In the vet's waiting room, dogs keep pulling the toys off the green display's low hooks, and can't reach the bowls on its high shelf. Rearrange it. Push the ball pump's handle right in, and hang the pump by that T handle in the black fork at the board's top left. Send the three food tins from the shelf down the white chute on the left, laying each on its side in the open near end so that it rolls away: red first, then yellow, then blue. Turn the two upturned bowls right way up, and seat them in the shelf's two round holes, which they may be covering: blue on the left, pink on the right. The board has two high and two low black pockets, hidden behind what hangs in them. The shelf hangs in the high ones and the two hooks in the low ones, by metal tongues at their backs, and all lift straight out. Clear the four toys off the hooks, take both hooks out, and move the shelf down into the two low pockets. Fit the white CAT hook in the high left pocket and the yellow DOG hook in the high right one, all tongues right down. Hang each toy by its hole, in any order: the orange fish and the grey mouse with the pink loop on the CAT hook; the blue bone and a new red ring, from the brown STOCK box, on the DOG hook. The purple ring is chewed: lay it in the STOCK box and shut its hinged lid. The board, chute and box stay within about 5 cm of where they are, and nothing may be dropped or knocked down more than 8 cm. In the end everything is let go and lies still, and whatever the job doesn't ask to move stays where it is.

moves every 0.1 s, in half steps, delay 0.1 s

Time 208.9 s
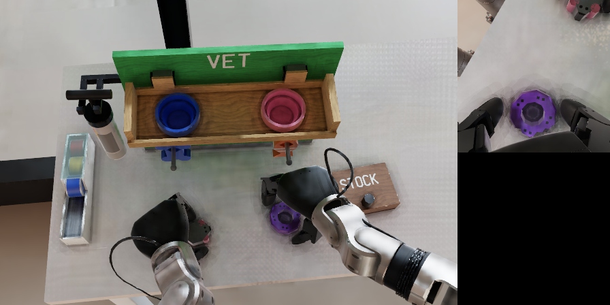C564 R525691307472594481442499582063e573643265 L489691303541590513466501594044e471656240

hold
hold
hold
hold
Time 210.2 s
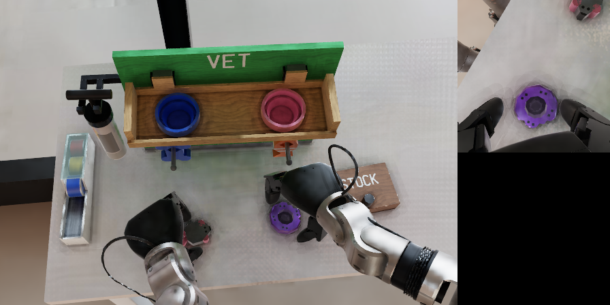C564 R526687308474595483440498580063e575642265 L487687302538591514470498595047e467655240

R498476524548478478500 L501482510529530537524
R500482522551478474500 L501484512531532539517
R500484522551478474500 L499486512531532539512
R500482522553476475500 L497488512528530541509
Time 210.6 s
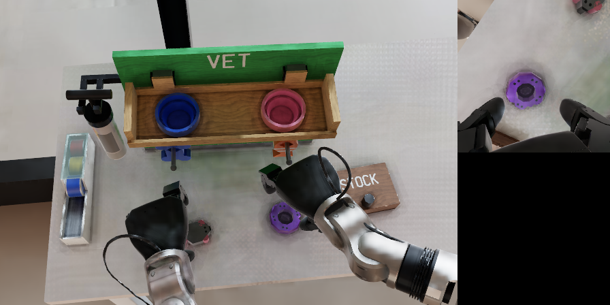C564 R526684311487599506430487570061e576640266 L486683303522595524489478597067e463654239

R500482522553476475500 L497488514528530541507
R502482522552476477500 L495488516530530541506
R500482522552476477500 L493488515530530541505
R502482524551478474500 L494488518528530541505
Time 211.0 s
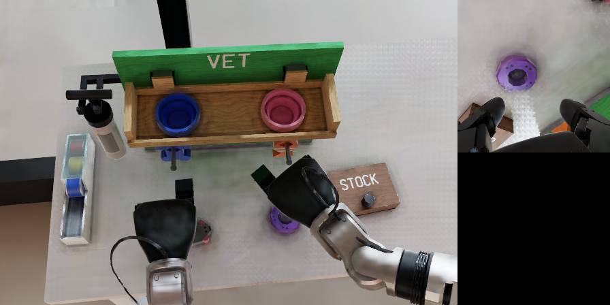C564 R526681314498594534418479553061e576639267 L485682305505593537515463592070e459652239

R502482524553478475500 L494486518528530541505
R502482522553476475500 L492486517528532541505
R500484520553476475500 L492486519528532543505
R500482522553476475500 L492486519530530543505
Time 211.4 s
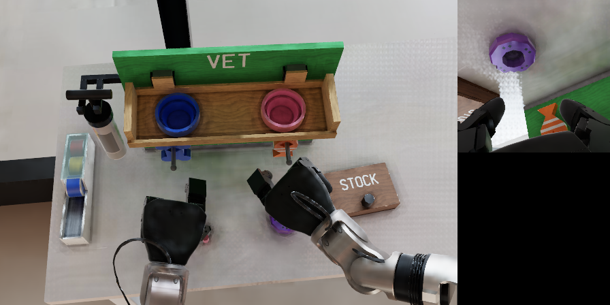C564 R526679317505577563407480531061e575639268 L485679307491583554546455577070e455649241

R500482522553476475500 L492486521530530541505
R502482522551476474500 L490484521528530541505
R502484522551476474500 L490482523528530543505
R502484522551476474500 L490484523528530543505
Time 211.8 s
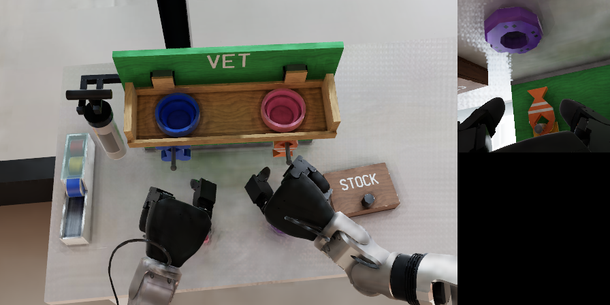C564 R526677320504558581402487514061e574640268 L484677310485571568568457560070e453646244

R502484520550478476500 L488484525526530543505
R504484520548478476500 L486482527526528543505
R505488516533486485500 L485480529526528543505
R505492511517494491500 L485480531526528541505
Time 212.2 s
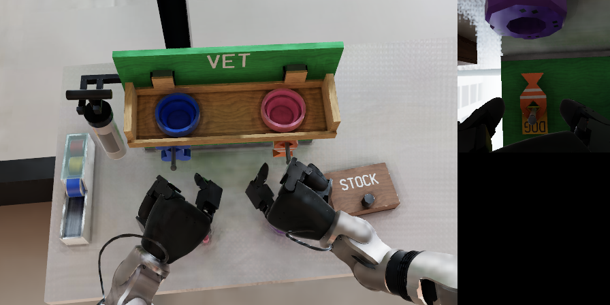C564 R526675323498534594400498498061e571641269 L484675314484555582587469538070e451643247

R503494506506500499500 L485478531526528541505
R502494504 L483476533526528541505
R502496504 L483474533526528541505
R502496504 L481476534524526540505
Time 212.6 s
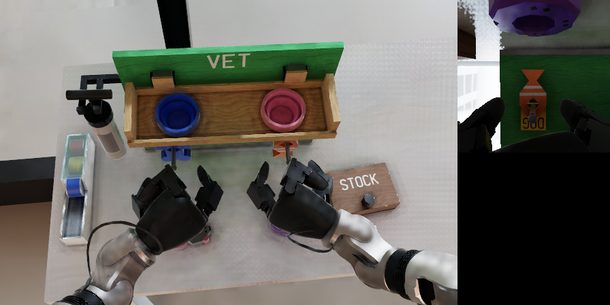C564 R526675323497530595400500496061e571641269 L483671318490538592598487516070e451640252

R504496504 L484482525516514526505
R504496504 L482490516509502513505
R502496504 L487492511504496502505
R503496506 L487488511504496500500
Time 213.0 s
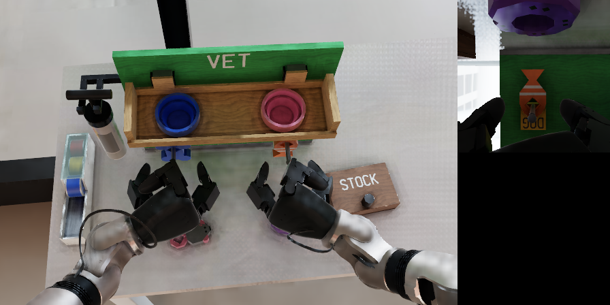C564 R526675323497530595400500496061e571641269 L482670320495530595600501504071e451638255

R503496506 L489488511504496498500
R504496504 L489488511504496498500
R503496506 L487488513504494498500
R503496506 L487488513504494498500
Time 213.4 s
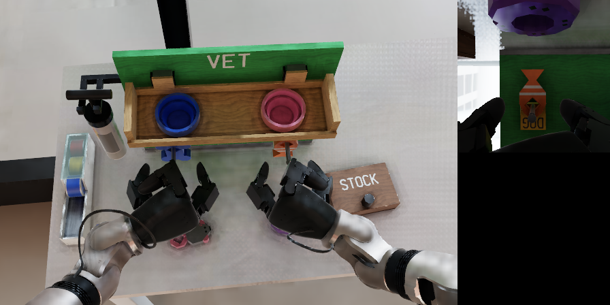C564 R526675323497530595400500496061e571641269 L482670320496530595600502504071e451638255

R503496506 L489488513504494498500
R503496506 L489486513504494498500
R503496506 L489486513504494498500
R504498504 L489488511504494498500
L489486511504494498500
L489486511504496498500
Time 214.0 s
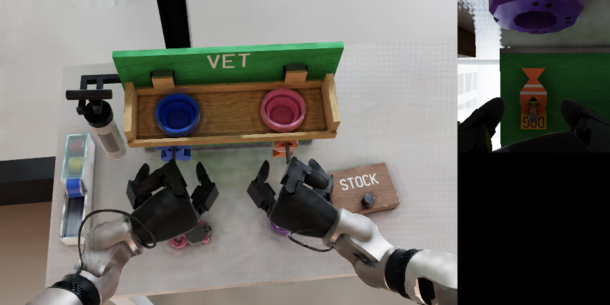C564 R527674324497529596400501496061e571641269 L482670320495530595600502504071e451638255

L489488511504496498500
L487488513504494498500
L485488513504494498500
L487488513504494498500
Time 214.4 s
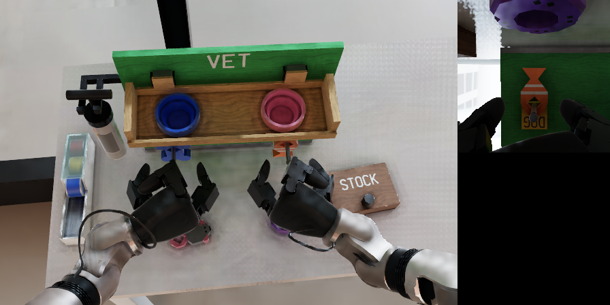C564 R527674324497529596400501497061e571641269 L482670320496530595600502504071e451638255

L487488513504494498500
L489488513504494498500
L489488513504494498500
L489486513504494498500
L489486513504494498500
L489486513504494498500
L489488511504494498500
R499500506 L490490525504496498500
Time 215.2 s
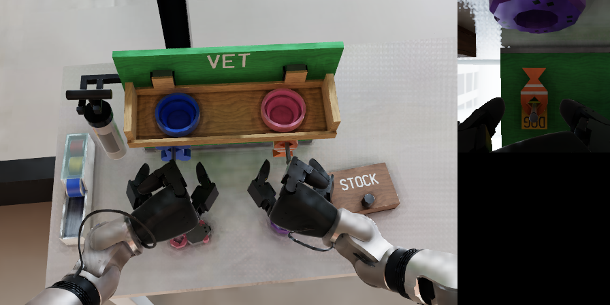C564 R527674324497529596400501497061e570641269 L482670320495530595600502504071e451638255

R499500512 L489492535502496496500
R499502516 L488494539
R501502516 L485496533500494496500
R503502514 L487496529502494498500
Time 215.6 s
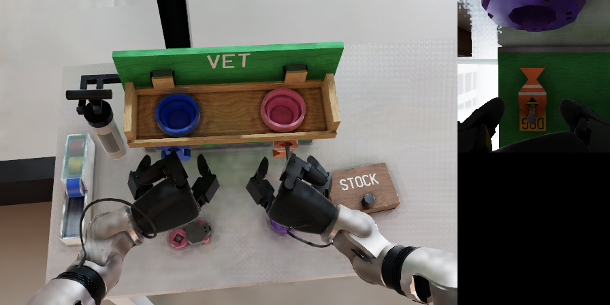C564 R526674326496529596400500496061e569642270 L483670325497530595600502503071e454639257

R503502514 L486494521502494498500
R503502516 L487492515502494498500
R502502518 L489490509502494496500
R504502518 L489488509502494496500
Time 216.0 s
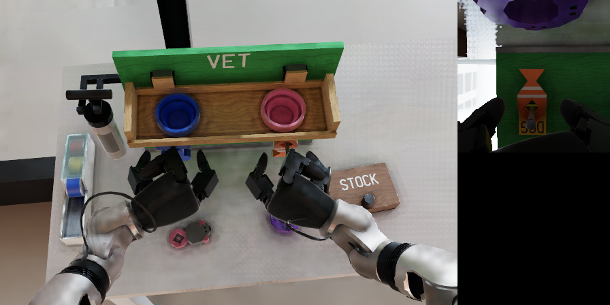C564 R526675328496529596400500496061e567642270 L482671326496530595600502503071e455639259

R505500512 L491488509502494496500
R503500506 L489490509502494496500
L489490509502494496500
L489490509502494496500
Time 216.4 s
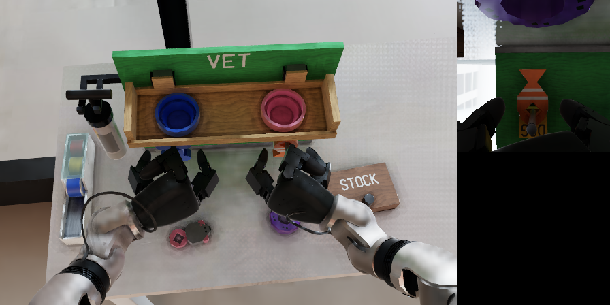C564 R526675329497529596400501496061e566642270 L482671326496529595600502504071e455639259

L489490509502494496500
L489490509502494496500
L489490509502494496500
L491492507
L493494505
L498496504
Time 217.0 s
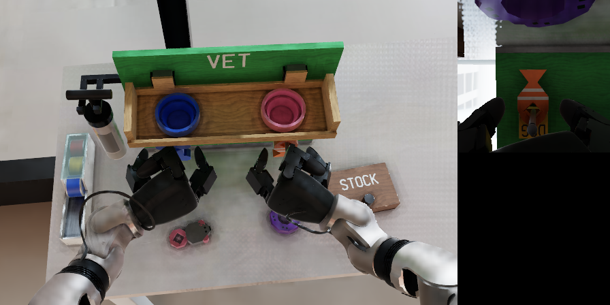C564 R526675329497529596400501497061e566642270 L481670327494529595600500506071e455639259

L498496504
L498496504
L500498502
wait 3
R501500506 L501498508
R501502512 L503500512500502500500
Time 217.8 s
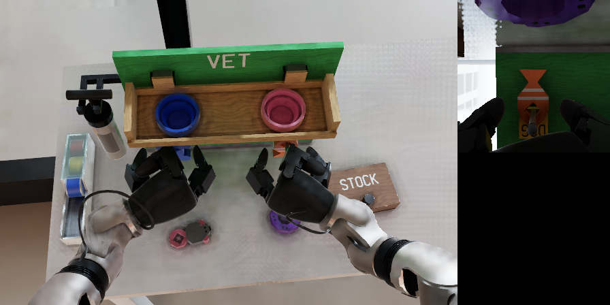C564 R526675330497529596400501497061e566642270 L481670327494529596600500506071e455639259

R501502514 L501502514
R501502514 L499504514
R501502514 L499504514
R499504514 L499504512498500502500
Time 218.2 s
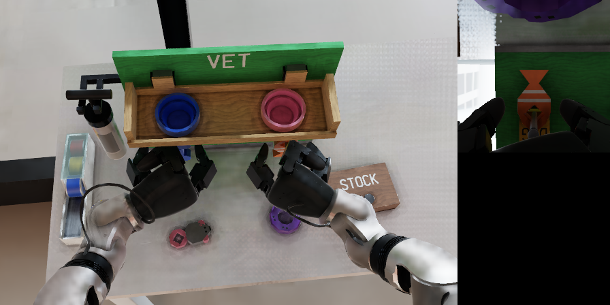C564 R526675332497529596400501497061e564643271 L481670330495528596600500505071e457639261

R499504508498500500460 L497504508498500502463
R502502504498500500460 L498502504498500502463
R502500500500498500469 L500502502498502500474
R500500500500498502483 L500500500498500500486
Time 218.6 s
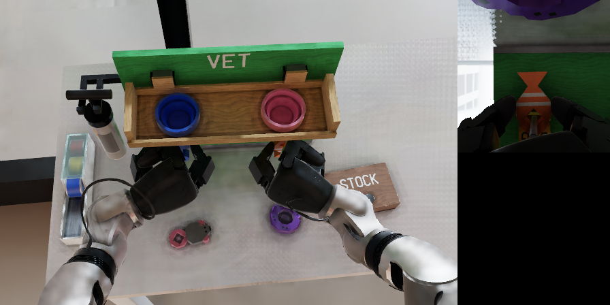C564 R526676333497530595400500497037e562643271 L481670331495529596600501505054e459640262

R500500500500500500483 L500500502500500500486
R498500500500500500483 L500500500500500500486
hold
hold
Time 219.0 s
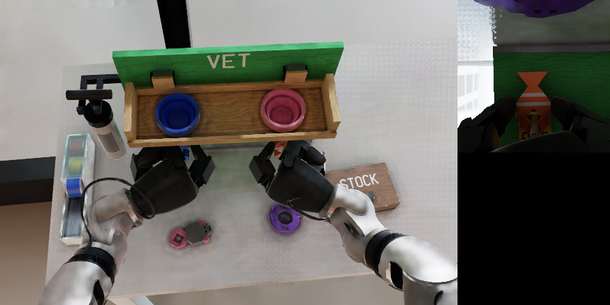C564 R527675334497530595400500497037e562643272 L481670331495529596600501505054e459639262

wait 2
R498494498 L500494500
R500488498 L500486498
R499488486 L503488484
R496492474 L509494473
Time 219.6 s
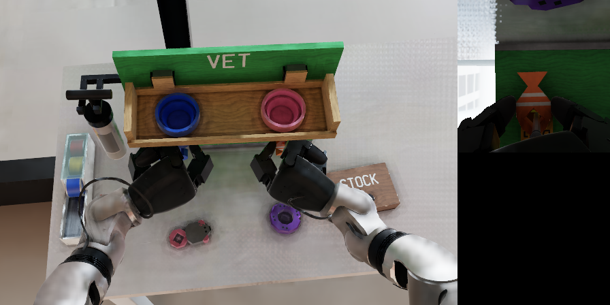C564 R527674334498530595400500498037e564642272 L481669331494529595600501506054e457639261

R493496463 L511500463
R494502457 L512500461
R496502451 L510500455
R497502449 L511500451
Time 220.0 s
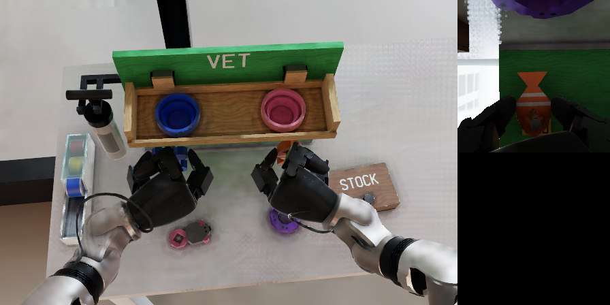C564 R527674328498530595400501498037e569641270 L481669324494530595600501506054e452638256

R493504439495500506490 L507504444499496494490
R492504433489502509490 L504510438493490487490
R487504447474510518490 L496512453486480475490
R481504464461516527490 L495506471483472464490
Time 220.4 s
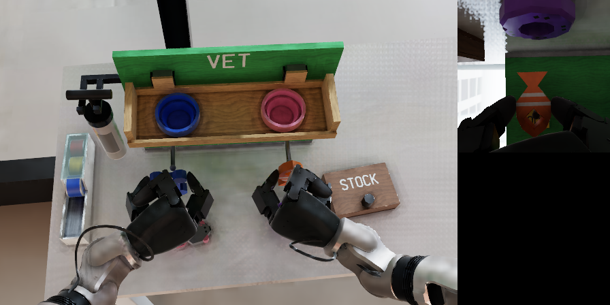C564 R527674318499535594400497501037e573641268 L481671314490535593599495512054e448638250

R476508476453520530490 L487506487478464458490
R482510480449524530490 L485506491476462456490
R480508482449524530490 L485508491476462458490
R478508480447524529490 L487508491476462458490
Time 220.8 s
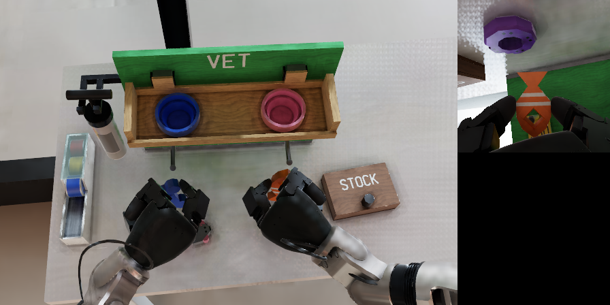C564 R524675315503557582402484514037e574641267 L478673312482549585592477533054e448640246

R476510480447524527490 L489506493476462458490
R474510478447524527490 L489506493476462456490
R472510479447524525490 L489506493474464455490
R474510480447526525490 L490506495474464457490e502504496
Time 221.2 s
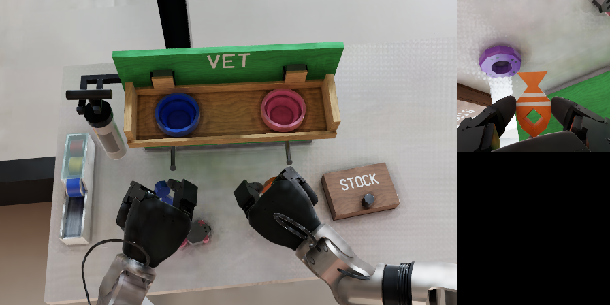C564 R520677312503580560409477535037e573641268 L475674310478567571573463558054e448641243

R474512480449526526490 L490506495474464457490
R474510480449526526490 L492508495474462457490
R476514480449528526490 L492510495474462457490
R476514480449528526490 L490508497474462457490
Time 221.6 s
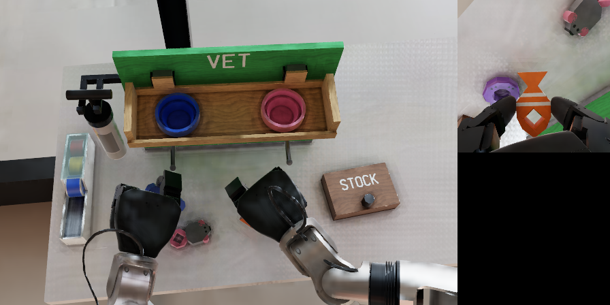C564 R515680308499595532419480556037e569643268 L473676310482582554547459578054e449642243

R478516480451526526490 L488510495474464457490
R482516482456524524490 L488512495476464458490
R484518480456522524490 L488514497476464458490
R484520478453522526490 L488514497476462458490
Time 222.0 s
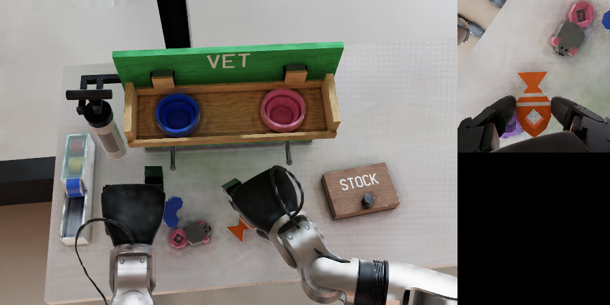C564 R511683305488599505432488572037e565646267 L471678309494593536517465592054e451644243

R484524478457520526490 L486516497474464457490
R486528481462518525490 L486518497474464457490
R491532489476510516490 L484522497474464457490
R494534495489504509490 L482524496474464457490
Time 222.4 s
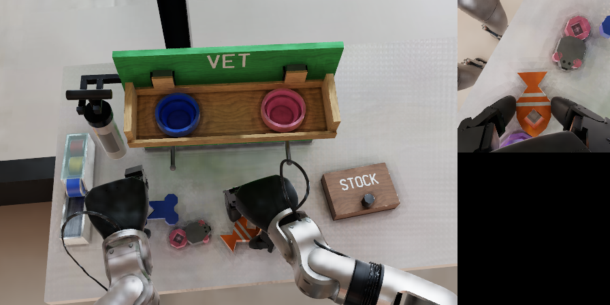C564 R509688302474595483442499581037e562648264 L469682309513597521488481597054e453646243

R496522498498500504521 L484526497479468464490
R496510498500500502521 L486528497485474470490
R496500498502500502514 L492534499491486483490
R496498496500500504511 L494538499497494494490
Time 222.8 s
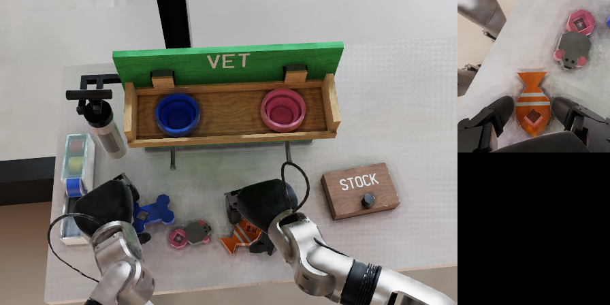C564 R509692302473594480443501582043e561649264 L466687308530595512467498594054e456648244

R494498495500500504509 L498526500500500500524
R494498495500498504507 L500512498502502502524
R494498495502498502506 L502502500502502500516
R494498495502498502505 L502500498502502500512
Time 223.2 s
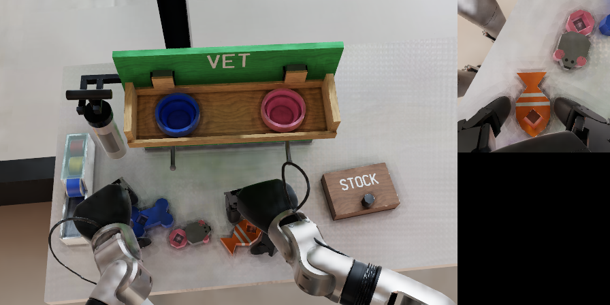C564 R509692302472594480443501582048e561649264 L466691308532594512466500594061e457649244

R496498498502500502505 L502500498500502500509
R496498496502500502505 L504500498500502502507
R496498496500500502505 L504500498500502502506
R496498496500500502505 L502498500502502502506
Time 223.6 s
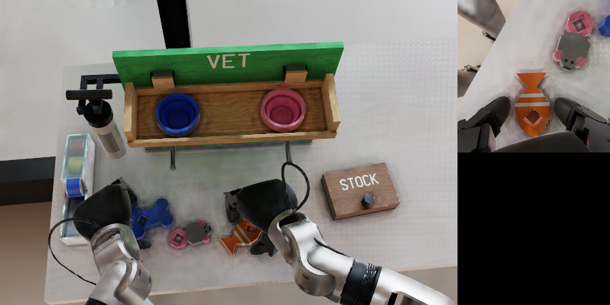C564 R509692302472594480443500582048e561649263 L465691308532594511465500594066e457649244

R496498496502498502505 L504498500502502500505
R496498496502498502505 L504498500502502500505
R494498495502498502505 L504498500502502502505
R494498495500498502505 L504498500502502502505
R494498495500498502505 L504498500502504502505
R496498496500498502505 L506498501502504500505
R496498496500500502505 L506498501502504500505
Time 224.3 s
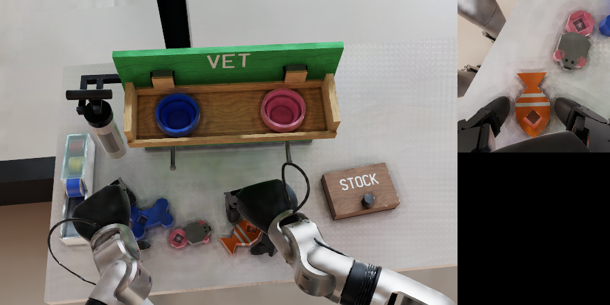C564 R509692302472594480443500582048e561649263 L465691308532594512465500594067e457649244

R494496495502498502505 L504498500502502502505
R494496495502498502505 L504498500502502502505
R494496495502498502505 L504498500502502502505
R494498495 L504498500502502502505
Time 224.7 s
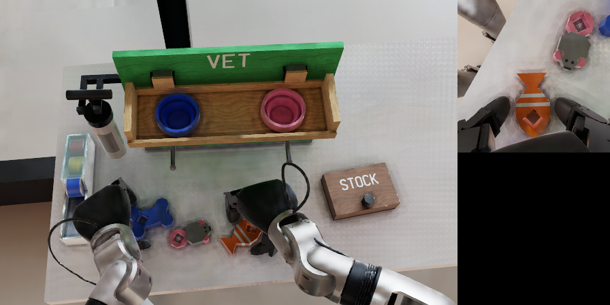C564 R509692302472594480443500582049e561649263 L465691308532594512465500594067e457649244

R494498495 L504498500502502502505
R494498495 L504498500502504500505
R496498498 L506498501502504500505
R496498496 L506498501502504500505
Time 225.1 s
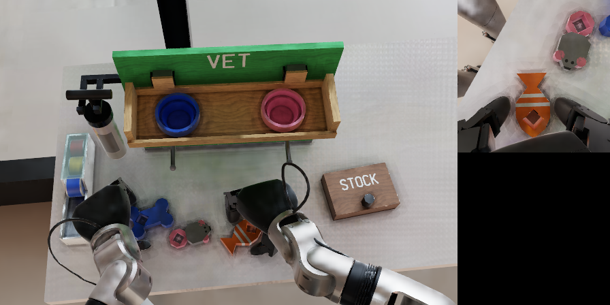C564 R509692302472594480443500582049e561649263 L465691308532594512465500594067e457649244

R496498498 L502500500502502502505
R496498498 L502500500502502502505
R496498498 L502500500502502502505
R496498498 L502498500502502502505
L504498500502502502505
L502498500502502502505
R498498498 L502500500502502502505
L502500500502502502505
hold
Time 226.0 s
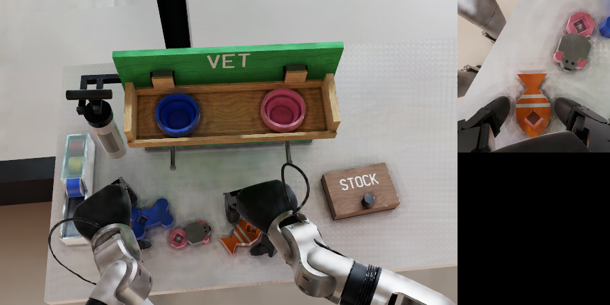C564 R509692301472594480443500582049e561649263 L466691308532594512465500594068e457649244

hold
hold
hold
hold
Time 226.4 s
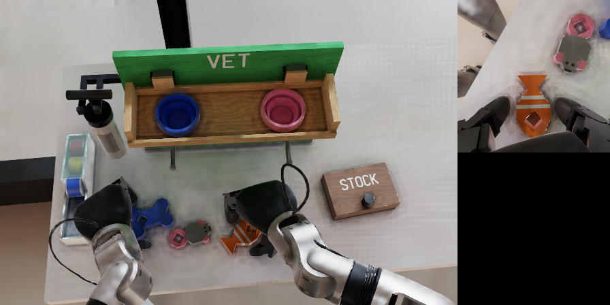C564 R509692301471594481443500582049e562649263 L466691308532594512466499594068e457649244

R507474507502500498500 L494474495502504504500
R517450514506498497500 L487448493503506506500
R520450518525492488483 L497450494514516519464
R518464520540486482483 L508468499523522532464
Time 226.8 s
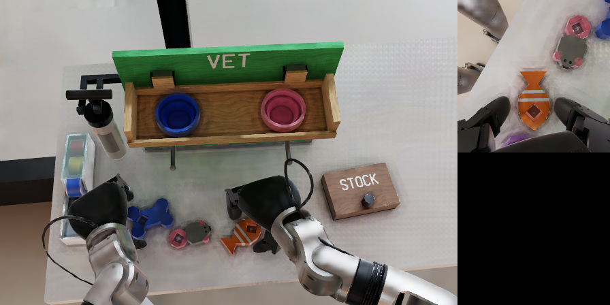C564 R511687302473595483442498581048e564648264 L464686307529595513469496595065e455648243

R514476519549482474489 L516482501528528541475
R516480522553482473494 L516484503530532543488
R516482522555482473500 L514486501530532543500
R518482520555482475500 L514486499532532543500
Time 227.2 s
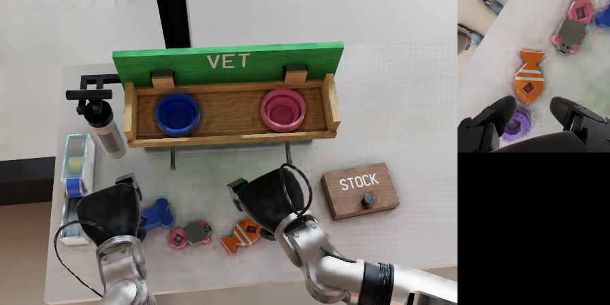C564 R514683306487599508432486572037e567646265 L467683307510596525488476596037e453647241

R516480520553480475500 L516488499532532543500
R516480522553480475500 L516488501532532543500
R516480522555480473500 L514490501532530545500
R520482522555482473500 L512492501532530545500
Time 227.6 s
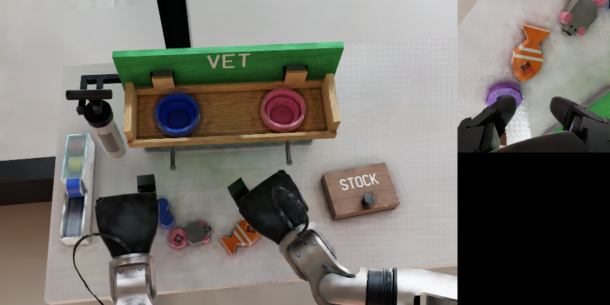C564 R516680308499593537421476557037e569645266 L470680308494590544515457589037e453647239

R520480522555482473500 L512492501532530545500
R520480522555482473500 L512492503532530543500
R520482524555482473500 L512490505532530543500
R522482524555482473500 L512490505532530545500
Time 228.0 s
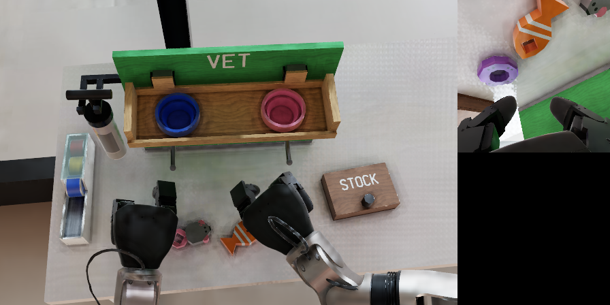C564 R519677312506573568410474536037e570644266 L473678308481573565546448572037e453647240

R522482524555482473500 L513490507532530545500
R522480522555482473500 L513492507532528545500
R522480522555482473500 L513490509532526545500
R522480524555482471500 L511490509532526545500
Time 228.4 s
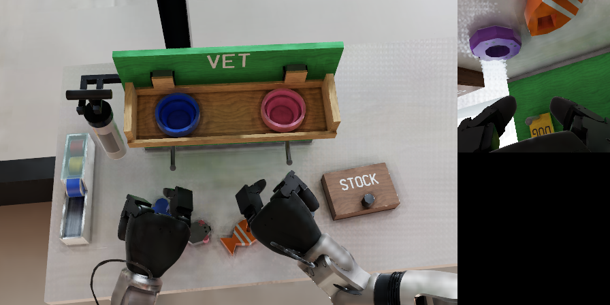C564 R522675315506551586404479520037e570644266 L476677310478556580569451553037e454647241

R524482524555484471500 L511488511532526545500
R522482522555482473500 L509490513530526545500
R524482522553484475500 L509488517530524547500
R528486523549486474500 L506488519530524549500
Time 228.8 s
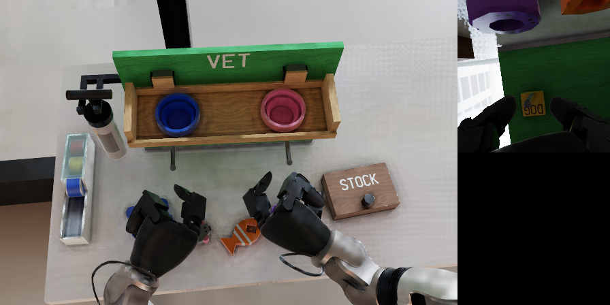C564 R524672318500520598400491502037e569645266 L479674312481533592588463531037e455647245

R524490518532494483500e483502509 L506486521528522547500
R521496514515502489500e491496509 L502486520526520545500
R515498509504504496500 L502484522524518544500
R512500505 L502482524522518544500
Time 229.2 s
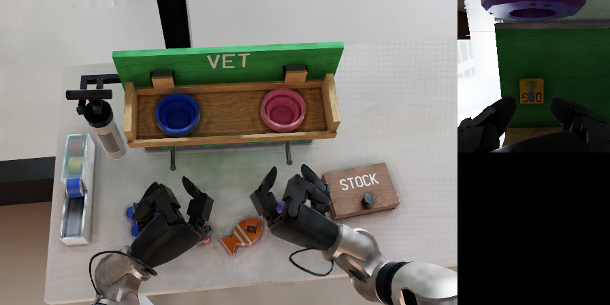C564 R526670320494504600400500494037e567645267 L481671316490513599598485512037e457646250

R511498507 L499488516514510527500
R509498507 L495496508507504513500
R509498509 L492500503
R509498509 L491498505
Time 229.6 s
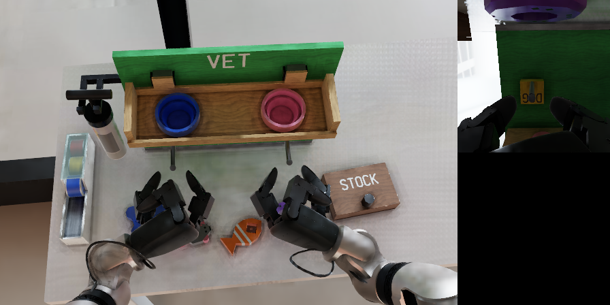C564 R526670320494504600400500494037e567645267 L482670317497504600600500503037e457645254

R511498509 L491496505
R511498507 L491494505
R511498507 L491494505
R511498509502506498500 L491494505
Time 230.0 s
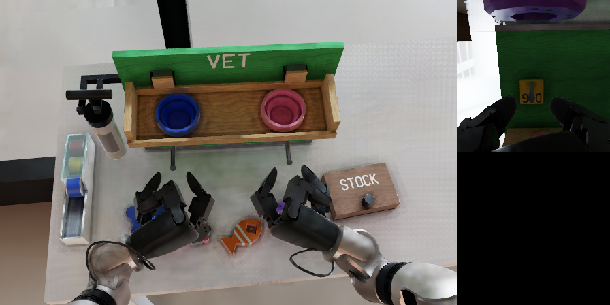C564 R526670320494504600400500494037e566645267 L482670317498504600600501502037e458645254

R509498507 L491496505
R509498507 L491496505
R507498507 L491496505
R507496507 L491496505
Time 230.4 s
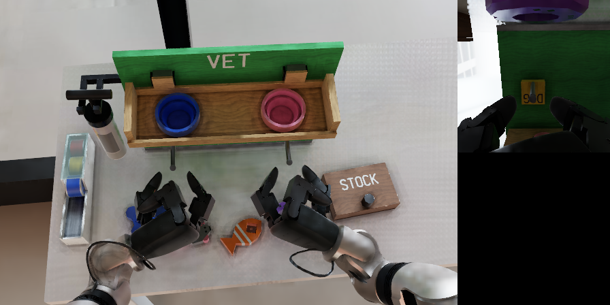C564 R527671320495504600400500495037e566645267 L482670317498504600600500502037e458645254

R507496507 L491496505
R507496507 L491496505
R509496507 L494498503
R509496507 L496498504
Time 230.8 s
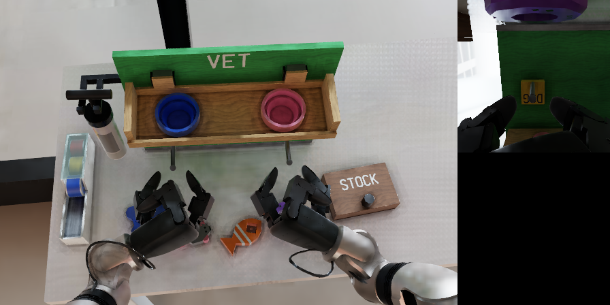C564 R527671320495504600400500495037e566645267 L482670318497503600600501503037e458645254

R507498507 L496498504
R507498507 L496498504
R507498507 L496498502
R506498505 L498498502
R506498505 L498498502
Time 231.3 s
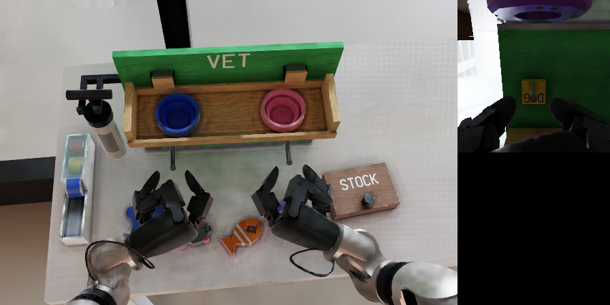C564 R527670320495503600400501495037e566645267 L482670318496503600600501503037e458645254

R506498505 L498498502
R506498505 L498498502
R506498505 L498498502
R506498505 L498498502
R505498516 L497498512
R504500524 L496500522
R507500531 L494502526
R511500529500504500500 L492504521
R510500527 L492502517
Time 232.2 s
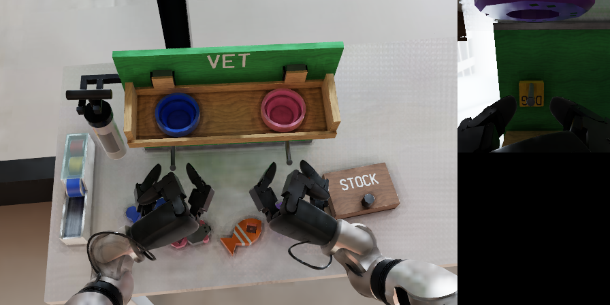C564 R526671323494503600400501494037e564646267 L482670321496503600600500504037e461646256

R510500527 L494502518
R510500527 L494502518
R512498523 L495502516
R511498517 L493502509
